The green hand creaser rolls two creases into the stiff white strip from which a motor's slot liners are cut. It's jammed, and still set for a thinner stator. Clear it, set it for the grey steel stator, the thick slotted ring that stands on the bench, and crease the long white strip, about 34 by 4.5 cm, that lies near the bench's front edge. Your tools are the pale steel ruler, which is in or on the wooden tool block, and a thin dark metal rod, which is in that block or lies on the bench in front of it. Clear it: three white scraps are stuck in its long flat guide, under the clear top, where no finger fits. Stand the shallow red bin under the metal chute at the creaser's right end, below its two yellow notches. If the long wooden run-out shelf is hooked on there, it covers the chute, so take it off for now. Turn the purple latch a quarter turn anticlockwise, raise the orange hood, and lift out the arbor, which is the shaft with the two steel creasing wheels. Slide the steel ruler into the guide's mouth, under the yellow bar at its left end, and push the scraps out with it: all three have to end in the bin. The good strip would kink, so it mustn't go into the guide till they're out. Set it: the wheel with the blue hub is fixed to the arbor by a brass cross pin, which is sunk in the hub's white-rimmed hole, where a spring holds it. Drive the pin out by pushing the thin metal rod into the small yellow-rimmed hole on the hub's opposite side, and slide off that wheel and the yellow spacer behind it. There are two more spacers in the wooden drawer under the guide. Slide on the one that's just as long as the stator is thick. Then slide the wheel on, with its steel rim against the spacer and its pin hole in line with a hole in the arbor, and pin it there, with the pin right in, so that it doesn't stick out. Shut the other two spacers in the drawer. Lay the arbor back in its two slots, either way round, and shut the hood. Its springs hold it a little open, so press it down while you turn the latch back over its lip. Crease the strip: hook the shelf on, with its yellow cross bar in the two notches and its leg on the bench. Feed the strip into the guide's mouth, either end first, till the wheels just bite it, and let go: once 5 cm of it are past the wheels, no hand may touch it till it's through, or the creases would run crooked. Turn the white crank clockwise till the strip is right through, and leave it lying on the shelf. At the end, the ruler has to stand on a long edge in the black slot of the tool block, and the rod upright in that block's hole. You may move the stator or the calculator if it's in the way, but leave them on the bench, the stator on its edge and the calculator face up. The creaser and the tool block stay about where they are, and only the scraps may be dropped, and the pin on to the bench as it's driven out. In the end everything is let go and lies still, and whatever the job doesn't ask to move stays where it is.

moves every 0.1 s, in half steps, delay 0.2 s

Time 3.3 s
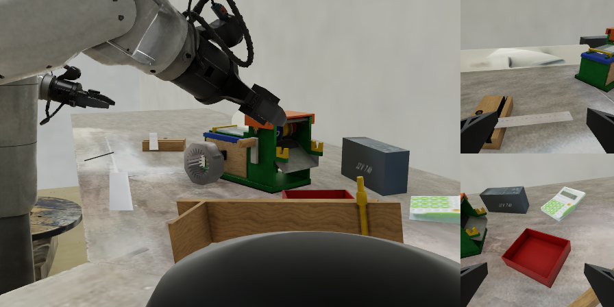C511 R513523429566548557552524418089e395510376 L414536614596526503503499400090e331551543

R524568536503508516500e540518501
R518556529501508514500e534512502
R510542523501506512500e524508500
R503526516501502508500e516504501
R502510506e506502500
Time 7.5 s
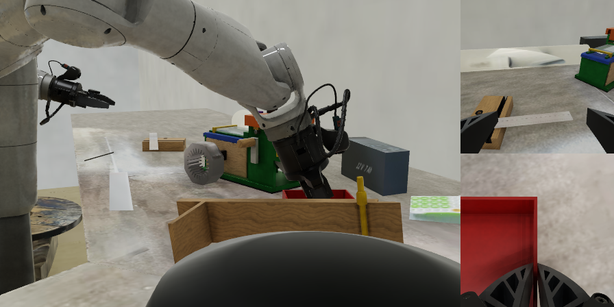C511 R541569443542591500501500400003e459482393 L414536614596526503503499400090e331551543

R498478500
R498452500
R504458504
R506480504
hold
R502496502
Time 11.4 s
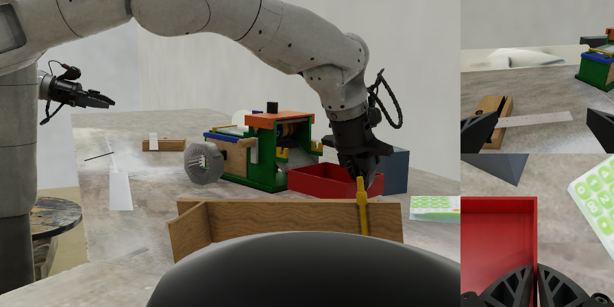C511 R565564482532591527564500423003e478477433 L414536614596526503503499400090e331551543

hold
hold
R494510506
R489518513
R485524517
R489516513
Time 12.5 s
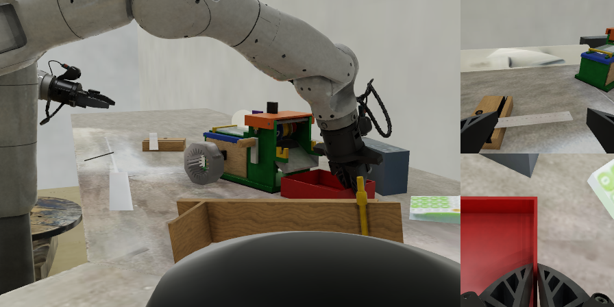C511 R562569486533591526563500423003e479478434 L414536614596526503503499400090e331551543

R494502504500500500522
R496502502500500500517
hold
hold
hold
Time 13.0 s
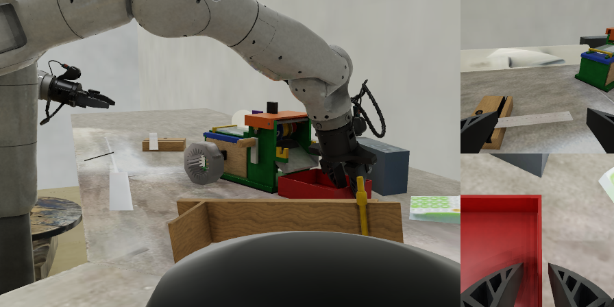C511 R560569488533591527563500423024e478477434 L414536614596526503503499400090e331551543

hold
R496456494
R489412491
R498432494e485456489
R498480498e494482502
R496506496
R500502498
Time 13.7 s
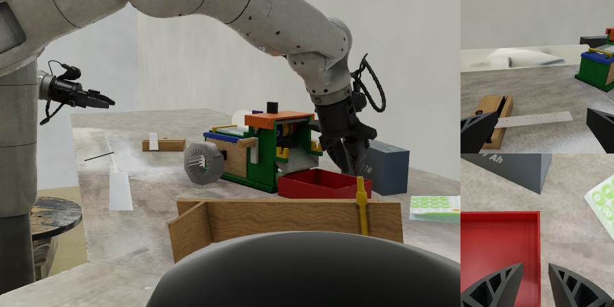C511 R559558487533590527563500422024e476471431 L414536614596526503503499400090e331551543

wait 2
L506496498500502500500e494496506
L525482488502512500500e482486525
L550470473502522500500e465470550
L569466453500532502500e455452573
L580474431494540506500e452436587
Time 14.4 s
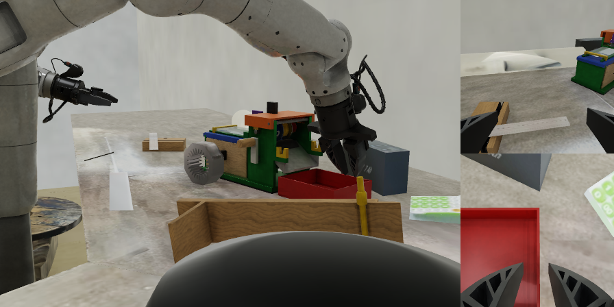C511 R559558487533591527563500423024e476470431 L417533612597525498498500400090e329549547

L584488412487544511500e459422599
L579508396481544515500e469414600
L565528391477540522500e480412598
L551540392474534526500e494414589
L534546404476528526500e505426576
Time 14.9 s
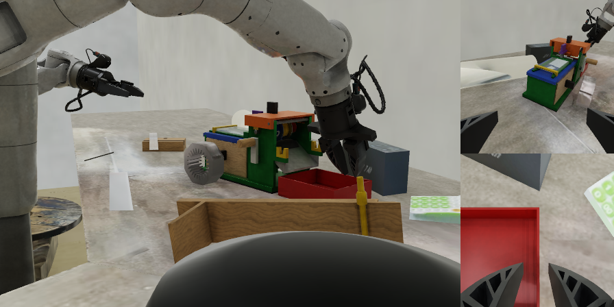C511 R559558487533591527563500423024e476470431 L437528592589527463465487407090e320533568

L519544423482522523500e510442557
L509530453489514517500e510464535
L503514480495506508500e505486516
L500506496
hold
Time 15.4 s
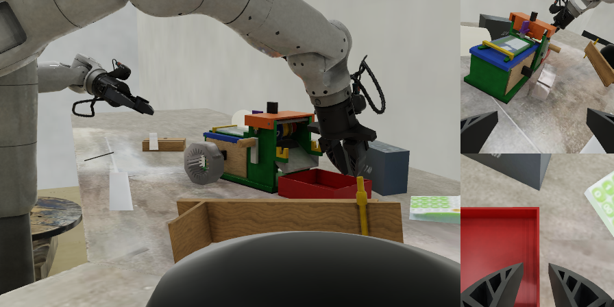C511 R559558487533591527563500423024e476470431 L444536574575533443453466419090e321518584

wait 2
L502502500e500498502
L508498499502502502500e507492512
L516496497504504504500e514482525
L526494496506506504500e525472538
L534492492508508505500e533462548
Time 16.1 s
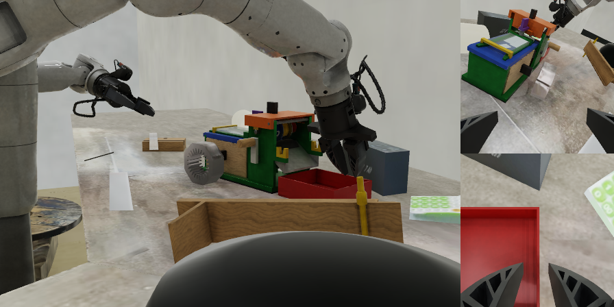C511 R559558487533591527563500423024e476470431 L445537573574534442453465419090e322516586

L539492487511510509500e544454555
L545492481515512511500e554444561
L551492479517512511500e564436560
L552494470517514513500e574428557
L554498466519514513500e586422552
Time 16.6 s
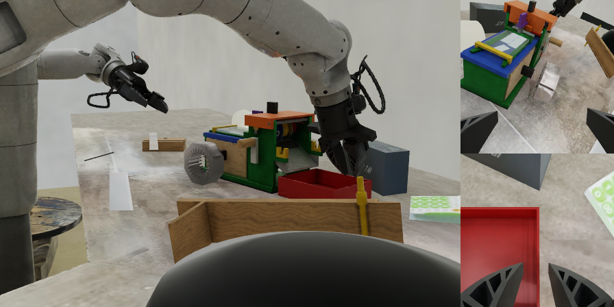C511 R559558487533591527563500423024e476470431 L455535571567544441449469420090e333505598

L555502460521514515500e593416544
L555506452523514514500e602414533
L551514447525516516500e608412521
L549510449527514514500e609410507
L546512445527514512500e610414495
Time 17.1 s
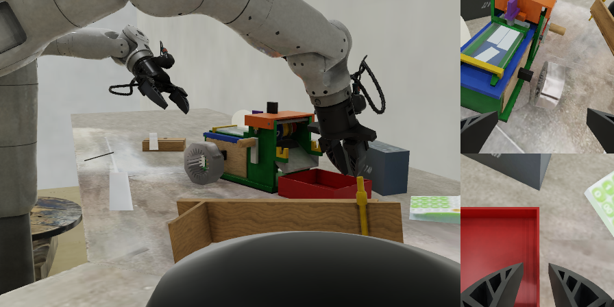C511 R559558487533591527563500423024e476470431 L468535562554562443444475421090e355486609

L538522443529514514500e609420483
L534524446529512514500e604426471
L528524444527512512500e598432461
L523526448527512510500e589440456
L517528455527510508500e579448453
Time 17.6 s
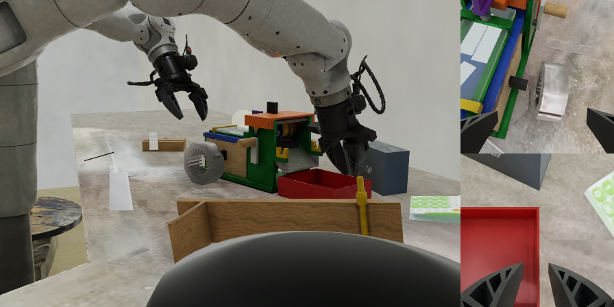C511 R559558487533591527563500423024e476470431 L479540548540580455439487422090e381466606

L513526461524510506500e569456453
L510522465520508507500e557464456
L506518474516506505500e545474461
L505514482512504503500e530482472
L503508490508502501500e519488483
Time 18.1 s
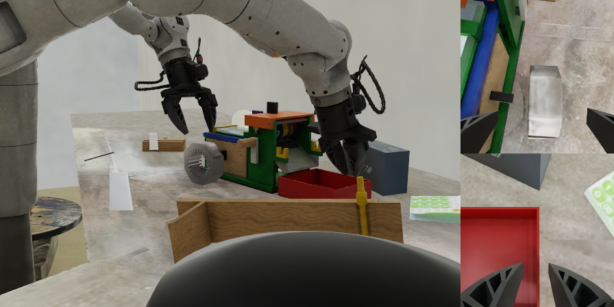C511 R559558487533591527563500423024e476470431 L483546538532590469434497425090e398455595

L502502496e507494491
hold
hold
hold
hold
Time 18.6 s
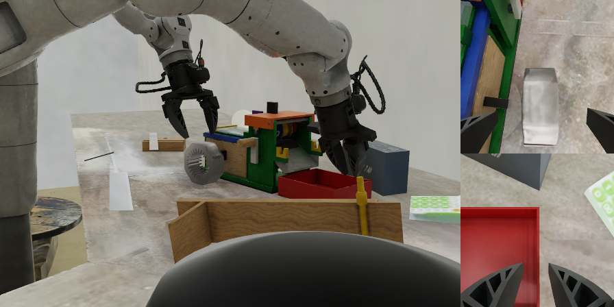C511 R559558487533591527563500423024e476470431 L483547536530591473433500426090e402453592

L504512498500500500465
L506522494500500500465
L505530492500502500478
L507530491498502500495
L507530491
L507530491
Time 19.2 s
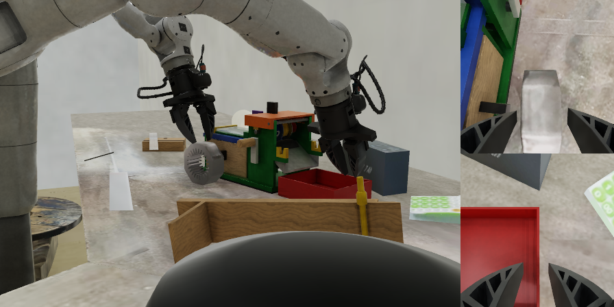C511 R559558487533591527563500423024e476470431 L485551535531591472432501426055e404454591

L504524494
L502514498500500502460
L500504500500500500460
L500502498500500500460
L500502498500500500463
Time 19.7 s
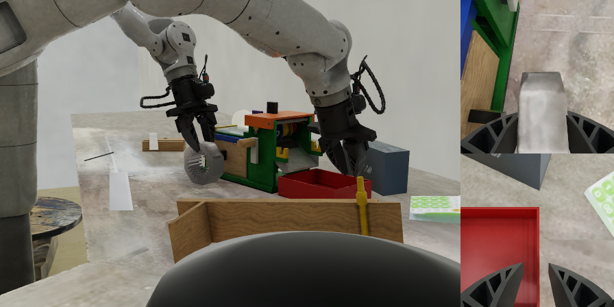C511 R559558487533591527563500423024e476470431 L486556534530591472432500426039e408457590

L500500498500500500463
L500500498500500500463
L500486498
L500472498
L496434504
L497402512
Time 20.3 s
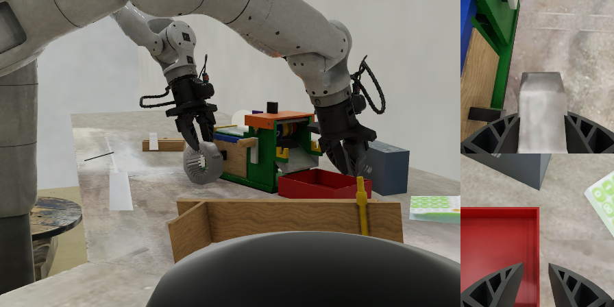C511 R559558487533591527563500423024e476470431 L485556535529592473433500426037e407456590

L499386514498500494490
L499386514500500494490e443448490
L497386514499500492490e445446482
L497386520499500492490
L503428512500500494490
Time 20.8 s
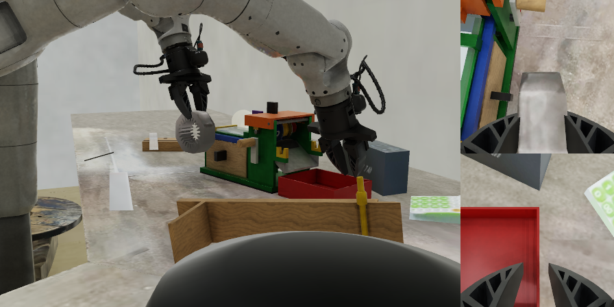C511 R559558487533591527563500423024e476470431 L481535538527592472432498426037e397448590

L510466503500500494490e487486491
L508488495e497490492
L506488498
L508488497
L508488497
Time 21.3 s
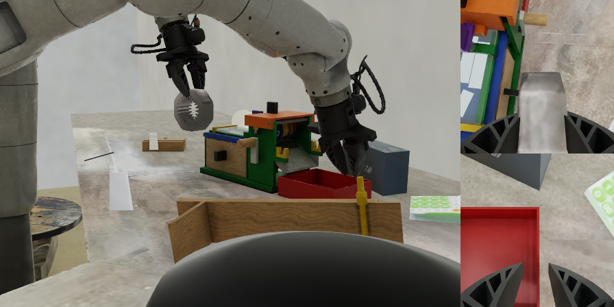C511 R559558487533591527563500423024e476470431 L480525540529592473432499426037e391442588

L508488497
L506490498
L506490498
L506492498
L506492498
L506492498
L531482544499490490490e489512517
L574464653501466478490e467542548
L589462759502442470490e447568572
L558480743503446478490e452562559
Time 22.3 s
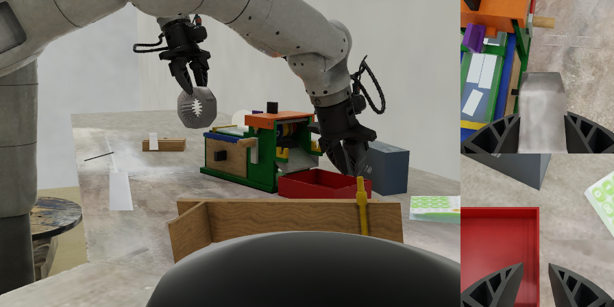C511 R559558487533591527563500423024e476470431 L484523547534591475436502423037e390444590

L516496613499476492490e476532528
L503496514
L503492490
L506490496
L506490496
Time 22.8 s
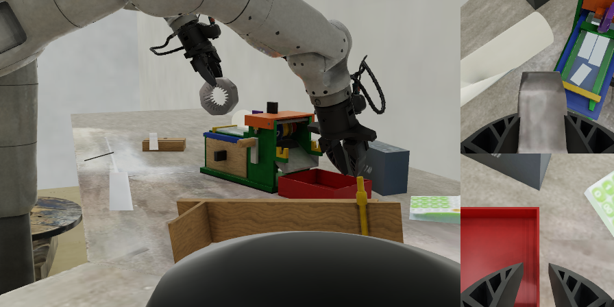C511 R559558487533591527563500423024e476470431 L493521583549586488460510409037e383453599

L506490496
L504494498
L502496500
hold
L507514510498498502490e510504501
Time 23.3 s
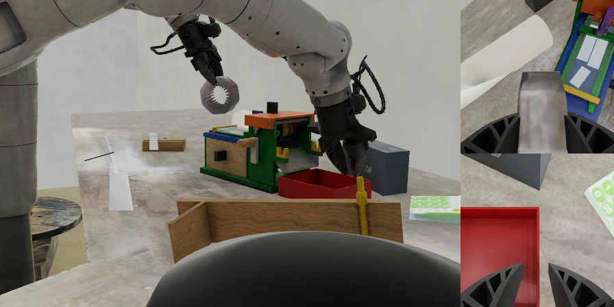C511 R559558487533591527563500423024e476470431 L494520582550586487459510409037e384454599

L523560539494496506490e536518504
L531616572493494515490e566538504
L518660593493494522490e580554505
L501664582495496522490e574560501
L494620555497498518490e552546501
L493558520499498510490e524522498
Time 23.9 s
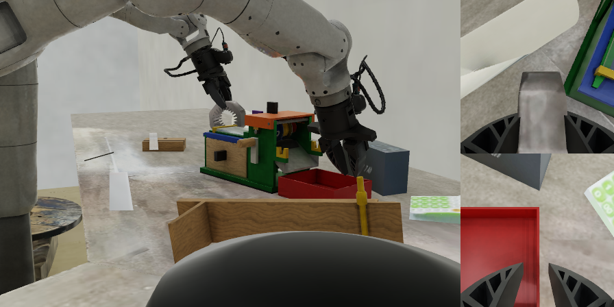C511 R559558487533591527563500423024e476470431 L499541596543589485461503408037e394460600

L500514502
hold
hold
hold
hold
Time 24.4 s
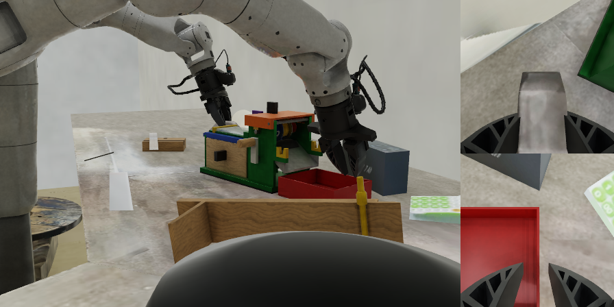C511 R559558487533591527563500423024e476470431 L498552601538591484462500408037e400465600

hold
L498502500
L498504500
L500508500
L500508502
L498510500
L500510502
L500510500
L500510502
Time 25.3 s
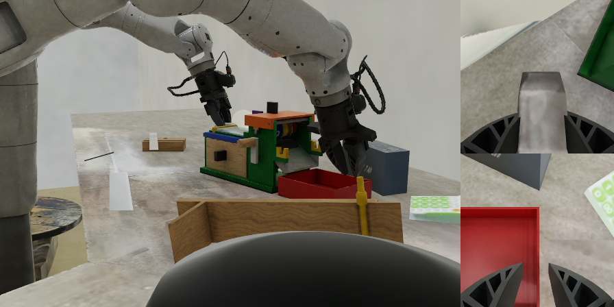C511 R559558487533591527563500423024e476470431 L498554601538591485462500408037e400466600

L500508502
L500508502
L500508502
L500508500
L500508502
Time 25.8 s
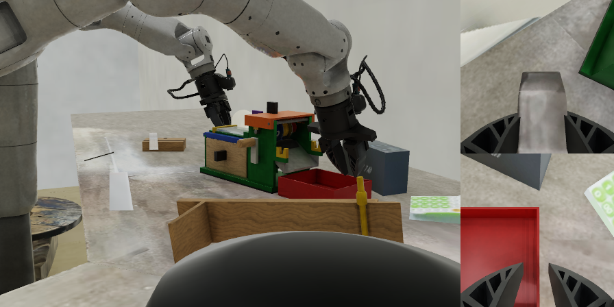C511 R559558487533591527563500423024e476470431 L498555601538591484462500408037e400467600

L500508500
L498510500
L498512500
L496514500
L496514500
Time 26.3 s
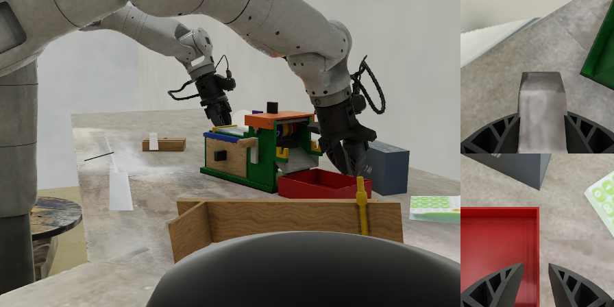C511 R559558487533591527563500423024e476470431 L499556601538591485462500408037e400467600

L494514500
L494514500
L494514500
L494514500
L494514500
L492514501
L500500500500500500490
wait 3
L500502500500500500519
L500502500500500500519
L498502500500500500516
L496504502
L496504500
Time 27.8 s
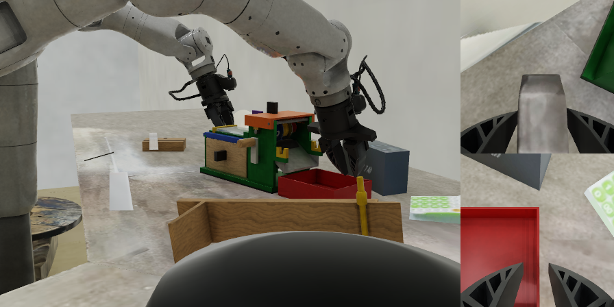C511 R559558487533591527563500423024e476470431 L500556601540590484462501408054e400467600

L496504500
L496504500
L488456505
L480408507
L491424511
L496474506
L492506503
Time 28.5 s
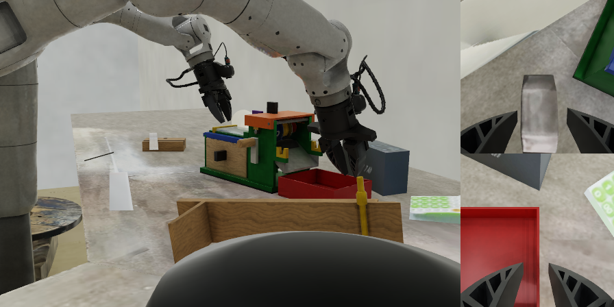C511 R559558487533591527563500423024e476470431 L498545601539591484462500408054e397463600

L494508502
L494506502
L494506502
L494506502
L496506504
L496506504
L496504502
L496504500
L496504500
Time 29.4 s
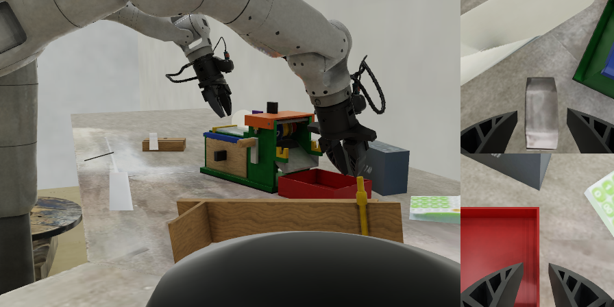C511 R559558487533591527563500423024e476470431 L498544602540590484462501408054e398462599

L496504502
L496504502
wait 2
L516492473500508500500e516498493
L557468396500528496500e548496475
L593442297497550490500e583496452
L592438231493564490500e600500435
L562452235489560493500e594508434
L531472309492540497500e563510452
L508492417496518500500e529508478
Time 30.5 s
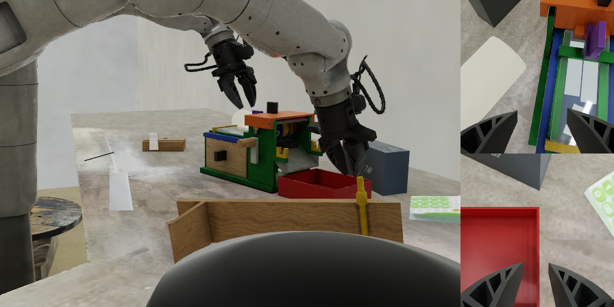C511 R559558487533591527563500423024e476470431 L513533561536588469433501426054e410461591

L503500482
hold
hold
hold
L504510494500500500471
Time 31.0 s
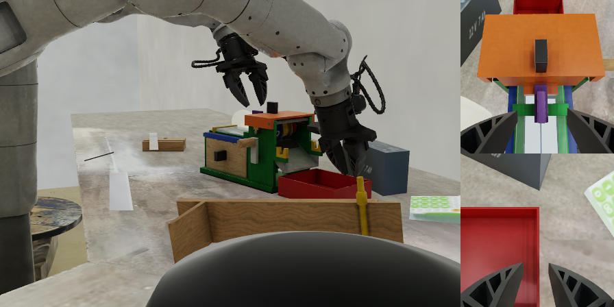C511 R559558487533591527563500423024e476470431 L516530545532587462424500435054e418463586

L507522489500500498471
L507528487498500500483
L505528486
L509526487
L507518491
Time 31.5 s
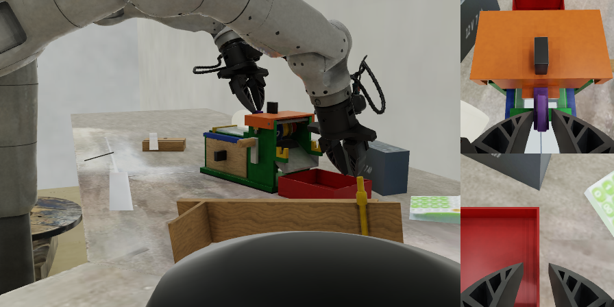C511 R559558487533591527563500423024e476470431 L517534543533586462424500435026e419465586

L502508496500500500473
L502500498500500498473
L500498498500500498487
L500498498498500500492
L500498498498500500492
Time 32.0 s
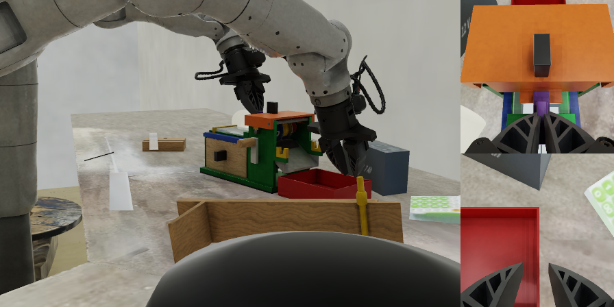C511 R559558487533591527563500423024e476470431 L518537542533586462424500435008e421466585

L500498498500500500492
L502498498498486498492
L502498500498470496492
L502498500498466496492
L502498500498468496492e483490513
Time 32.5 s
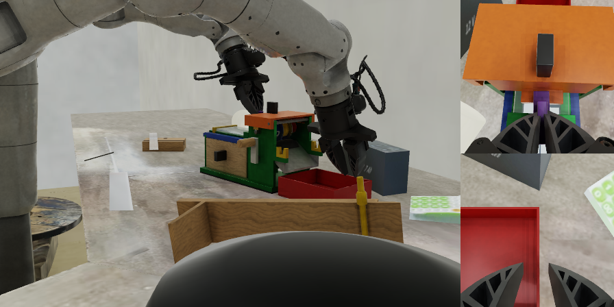C511 R559558487533591527563500423024e476470431 L518537542536586464429500429008e419466586

L502498500498468494492e484484507
L502498500500466494492
L500498500498466496492
L502498500498466496492
L502498500498466496492e496482494
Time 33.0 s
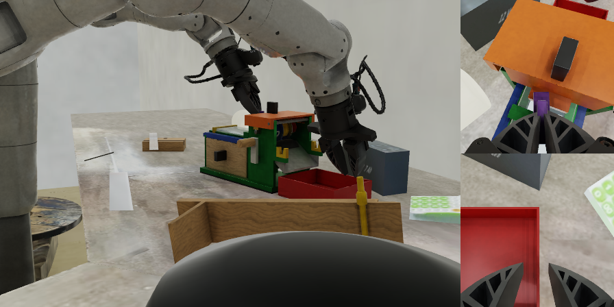C511 R559558487533591527563500423024e476470431 L518537542548584476455500411008e416465589

L500498500498466494492e499478488
L500498500500468494492
L500498500500468496492
L500498500500466498492
L500498500502466496492
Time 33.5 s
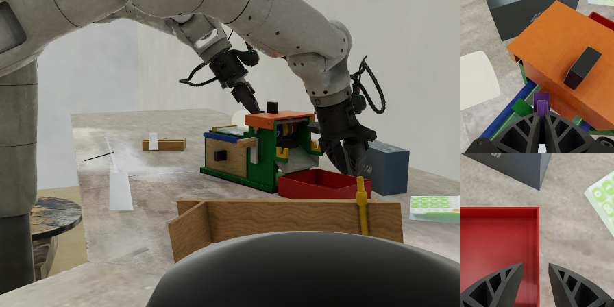C511 R559558487533591527563500423024e476470431 L518537543557582491485499401008e415463588

L500498500502466496492
L500498500502468496492
L500498500502468496492
L500498500502466498492
L500498500502466498492
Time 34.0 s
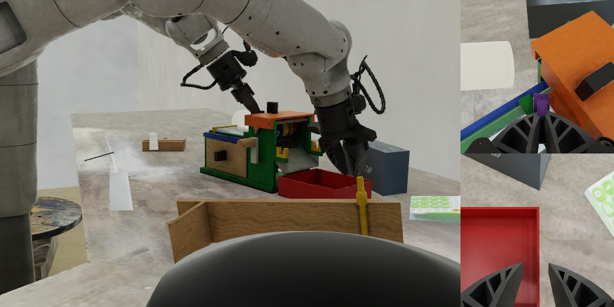C511 R559558487533591527563500423024e476470431 L518537543559580510517500401008e419461583

L500498500502466496492
L500498500502466496492e529522478
L500498500502466498492e530526476
L500498500502466498492
L500498500502466496492
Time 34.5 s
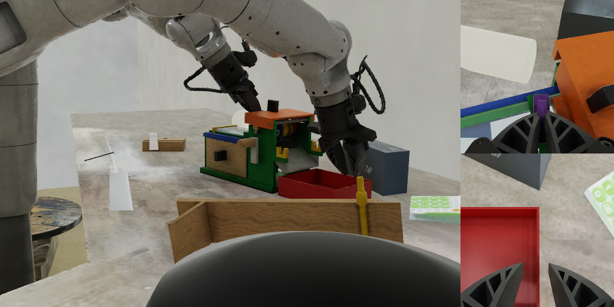C511 R559558487533591527563500423024e476470431 L518537543555578529547500412008e426463576

L500498500502480498517
L500498500500494500517
L500498500500500500513
hold
hold
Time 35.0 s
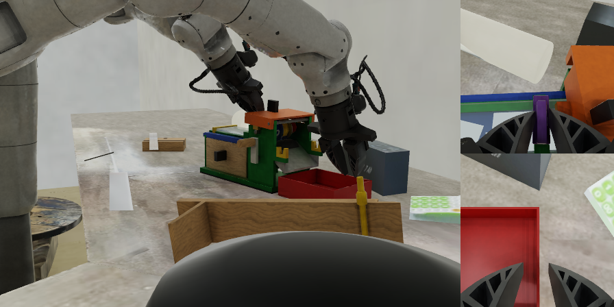C511 R559558487533591527563500423024e476470431 L518537544551577539562500422023e430464571

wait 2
L483474487500500500511
L466448474500500500511
L462432464498500498516
L462432466500500498511
L462432468500500498516
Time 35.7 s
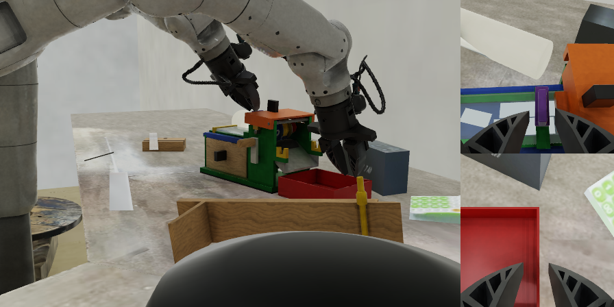C511 R559558487533591527563500423024e476470431 L513531540550577540562500422035e428461570

L462432466500500498511
L479458479500500498506
L493484492e491482493
Le496490494
hold
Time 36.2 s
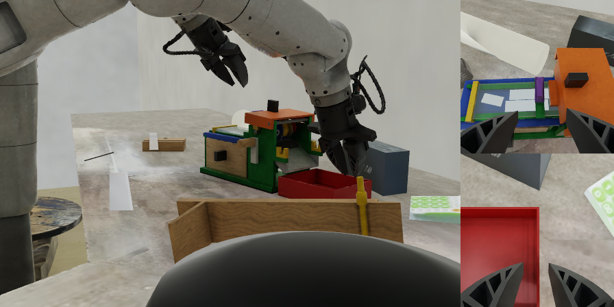C511 R559558487533591527563500423024e476470431 L505518534551577539562499422053e424454569

hold
hold
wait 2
R500500500500500500520
R500500500500500500520
R500500500500500500512
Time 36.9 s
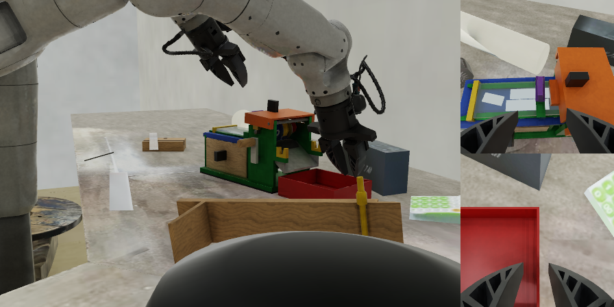C511 R559558487533591527563500423029e476470431 L505518534551577540562499422053e424453569

hold
hold
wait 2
R500486502508486493500
R500474502515474487500
R500470496517472485500
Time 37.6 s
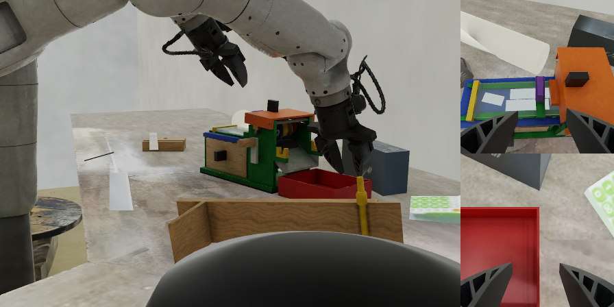C511 R559558487533590528565500424044e476470430 L505518534551577540562499422053e424453569

R498472496517472485500
R498470496517470485500
R500472494515468487500
R502472496511466487500
R504472494509468487500
